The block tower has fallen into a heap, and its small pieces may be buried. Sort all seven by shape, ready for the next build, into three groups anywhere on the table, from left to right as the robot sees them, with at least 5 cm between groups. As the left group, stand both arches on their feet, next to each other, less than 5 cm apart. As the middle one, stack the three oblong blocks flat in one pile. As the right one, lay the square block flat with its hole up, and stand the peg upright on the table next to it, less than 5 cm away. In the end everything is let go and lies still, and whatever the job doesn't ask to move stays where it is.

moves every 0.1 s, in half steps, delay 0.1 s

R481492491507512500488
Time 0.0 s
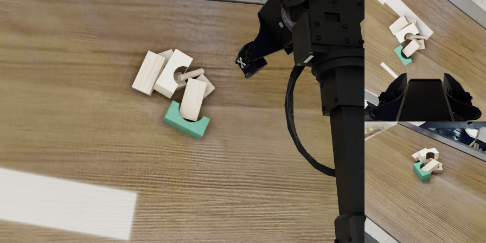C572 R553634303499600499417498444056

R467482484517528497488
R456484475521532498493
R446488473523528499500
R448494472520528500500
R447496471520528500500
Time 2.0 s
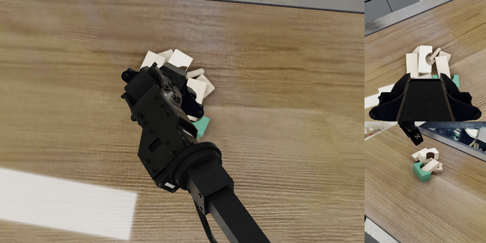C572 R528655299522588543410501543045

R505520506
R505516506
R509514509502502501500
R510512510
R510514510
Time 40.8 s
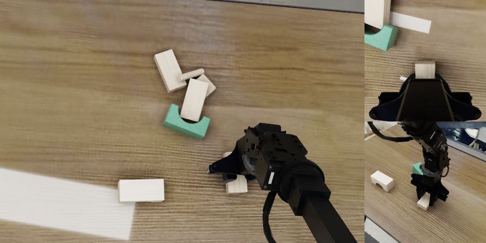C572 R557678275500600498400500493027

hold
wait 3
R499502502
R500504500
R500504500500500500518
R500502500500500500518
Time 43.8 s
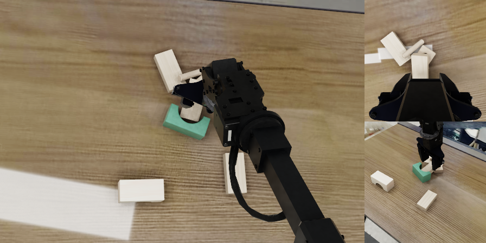C572 R543668298503598518403499522043

R487500515
R492504511
R495510506
R495512506
R495506506
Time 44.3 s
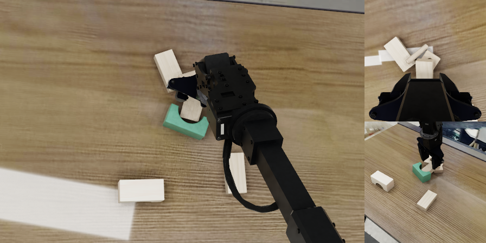C572 R542670300503598519403499523043

R496502505
R496498505
R496496505
R496496505
R496496505
R498498503
R496498502
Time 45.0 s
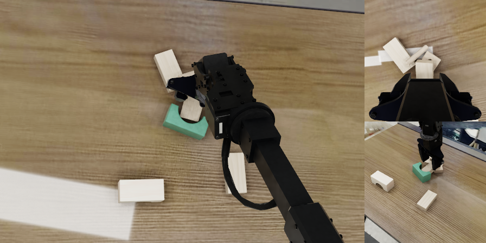C572 R542671301504598519403499523043

hold
hold
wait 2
R506512502501502498500
R511524505500504500500
R508526503
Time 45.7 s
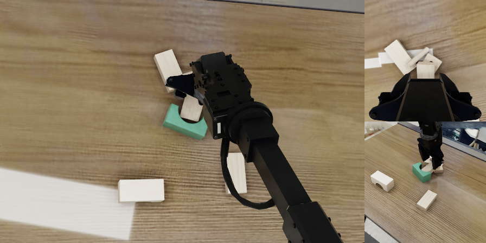C572 R541672302504598521403499523043

R507524500
R504512501
R503506500
R503502500500502500473
R506502499500502500473
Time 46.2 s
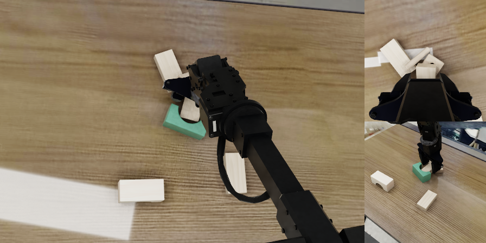C572 R541675302504598520403499523043

R504500501500500500484
R504502498500500500488
R504502498500502500488
R503500500500500500488
R501490498
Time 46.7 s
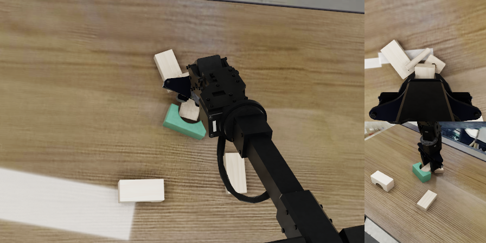C572 R541675302504598521403499523028

R501478498
R500466500
R502458501
R499458504
R500462503
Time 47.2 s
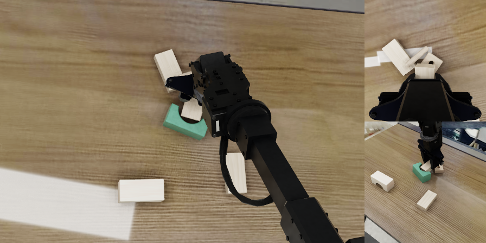C572 R542672301505598519403500524028

R500474503
R500486503
R499492502
R499492502
R500492500
R500492500
R500494500
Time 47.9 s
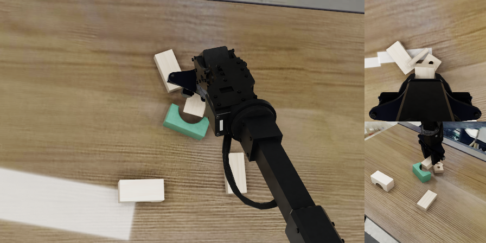C572 R542668302505598520403500523028

R502496501
hold
hold
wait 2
R508494479493494502490
R518490459486488505490
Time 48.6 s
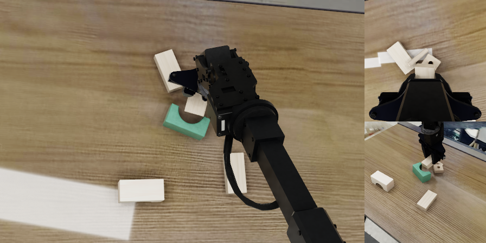C572 R542667302504598520402500522028

R531492444484486508490
R540500435481484509490
R533502455486492505490
R533506455486494505490
R534512443485486507490
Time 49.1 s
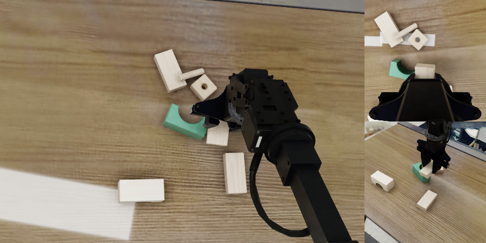C572 R548665290496600508400496508028

R531512448485490507490
R525516459486494505490
R519522464488494503490
R518524466488494503490
R513520472488494503490
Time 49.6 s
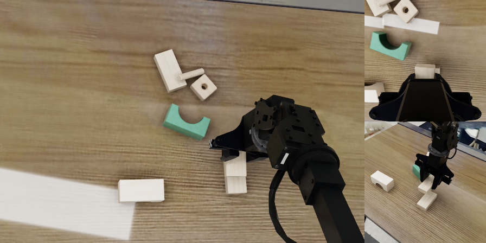C572 R554668280492600497400491498028

R509516477490498503490
R505518486493500502490
R503522490
R501526491494498501490
R501524491
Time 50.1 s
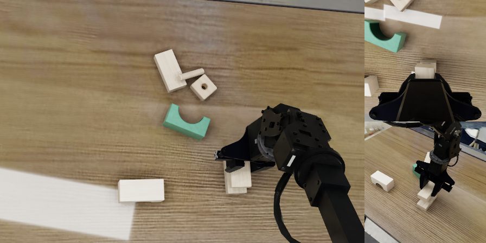C572 R556670277490599493401490496028

R502524494
R500522493
R500516493
R500510493
R500508493
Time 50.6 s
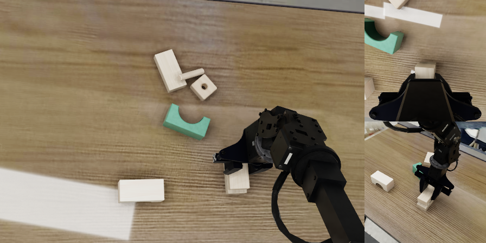C572 R556673277490599491401489495028

R500510493
R499508494
R499506494
R500504497
hold
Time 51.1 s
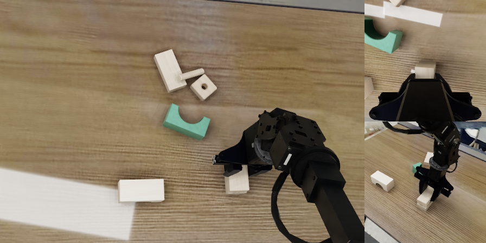C572 R556674277490599491401489496028

hold
R500504500
R498506499
R500504500500498500517
R501504498500498500517
R498504499499500502512
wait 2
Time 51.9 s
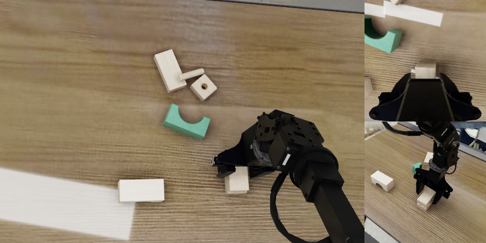C572 R556675276489599490401489495043

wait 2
R501480506504498501500
R501462508506494502500
R503466510515486506500
R501474508525480511500
R502482507525480513500
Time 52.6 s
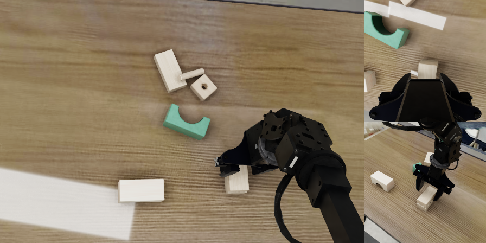C572 R556671277486599495402485486044

R502482507523478512500
R502484511525480511500
R501486516526480512500
R501492513522478514500
R502498511519480514500
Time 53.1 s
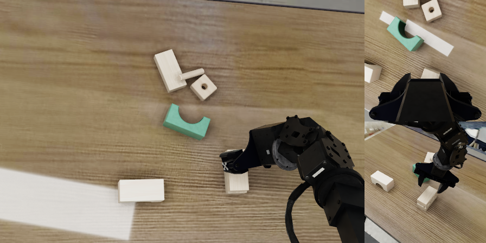C572 R556668280472595511411479460044

R499500512519480514500
R497500510519478514500
R498502513519478514500
R500500517521478513500
R497502515519478514500
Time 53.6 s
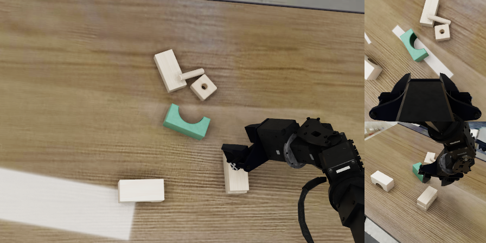C572 R555667285457587524425480437044

R493504512521478515500
R493504512521478515500
R492504511519478514500
R490506510519478514500
R490506510521476515500
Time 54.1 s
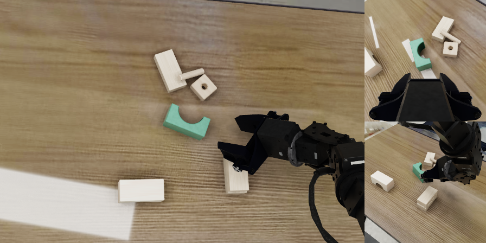C572 R553668287443577528441486420044

R491508509521478515500
R491508509521478515500
R490508507522476514500
R490508507519478514500
R492506504510488510500
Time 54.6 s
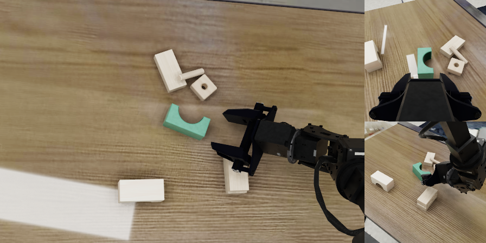C572 R549670289426561528464499407044

R494506505
R491504506502498501500
R488506506
R486506505501498498500
R488504503
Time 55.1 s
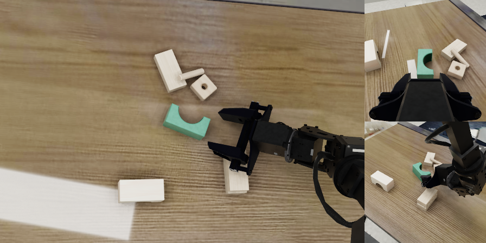C572 R549672290423558528466500406044

R490500503
R494500501
R496500502
R496500502
R496500502
R494500501
hold
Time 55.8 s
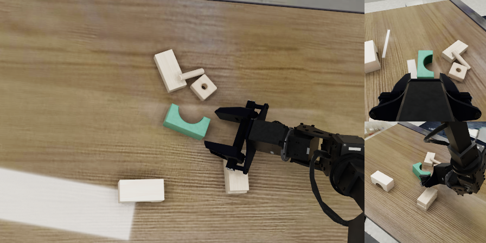C572 R547672290423558527467501406044

hold
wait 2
R488512503
R476524505497502500500
R472522504
R477516508500498500500
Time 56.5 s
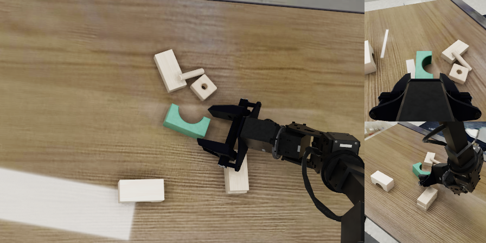C572 R545674292424558528466500406044

R486508505
R494502501
R498500499500500500472
R500500500500500500472
R500500500500500500484
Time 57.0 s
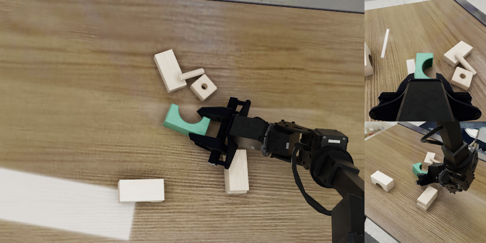C572 R542676292424558528466501406033

R498500499500500500489
R500500500500500500489
R500500500500500500489
R498490496499498502490
R496480492
R496468492
R498460496
R498470496
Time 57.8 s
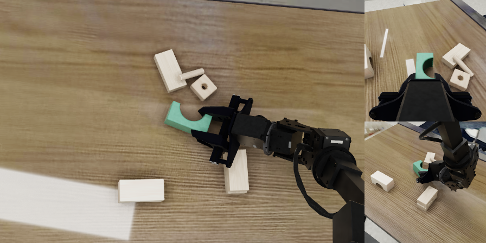C572 R543673293424559529466502406028

R497486498
R496494495
R498496493
R496496495
R496496495
R498496496
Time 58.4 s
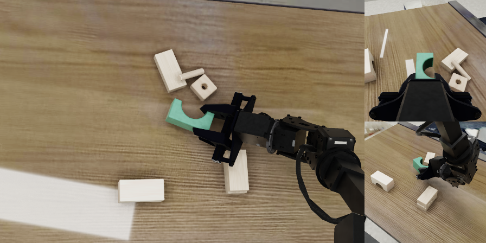C572 R543671293424559529466502406028

hold
hold
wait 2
R500498500492504487490
R500498500483508473490
R495490506486508465490
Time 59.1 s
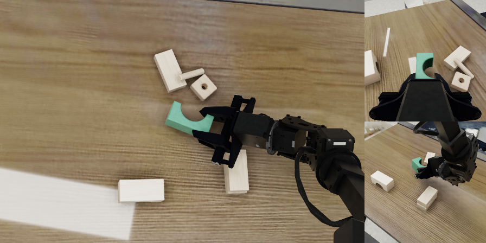C572 R542671291427564526464497407028

R492486511490504466490
R489484509489504467490
R489486509488506469490
R489486509489504467490
R487486508489502467490
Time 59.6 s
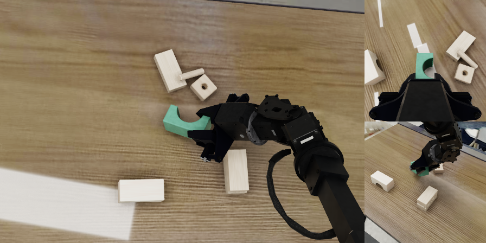C572 R542669290451586516456491411028

R485486507488502469490
R482488504485502469490
R483492503484502471490
R484498501482502470490
R484498501482502470490
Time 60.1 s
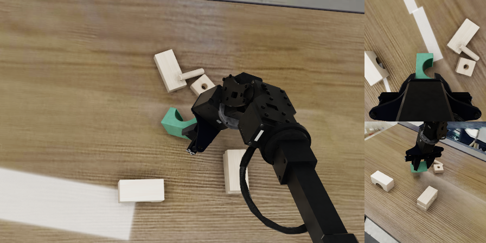C572 R540667290477597504448491415028

R482498501482502470490
R483498503482504470490
R484500501482502470490
R486502502482504470490
R484502501481504469490
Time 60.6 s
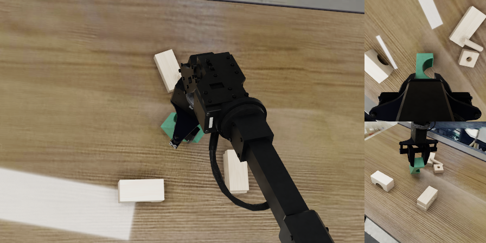C572 R539665289508599486440493420028

R483504500481502469490
R482504501482502470490
R484508501480504470490
R487512501480506470490
R490520503487504478490
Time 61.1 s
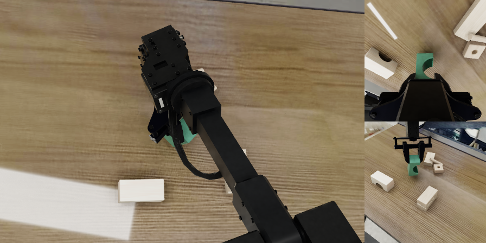C572 R536664288533589468434497425028

R495522504492500487490
R498520503494500491490
R499514502496500492490
R499510502
R496506502
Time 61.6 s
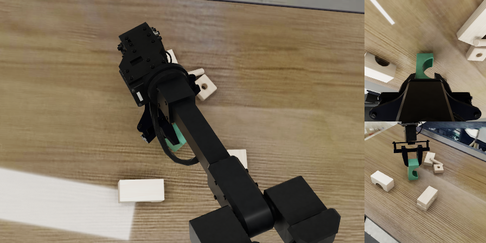C572 R536667287542582461433500426028

R498504503
R498504503
R498502503
hold
hold
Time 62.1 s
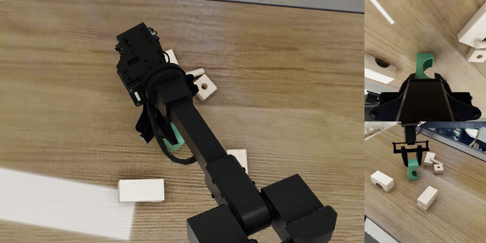C572 R535668288543582461433500426028

hold
hold
R500500500500500500517
R500500500500500500517
R492482504499500502512
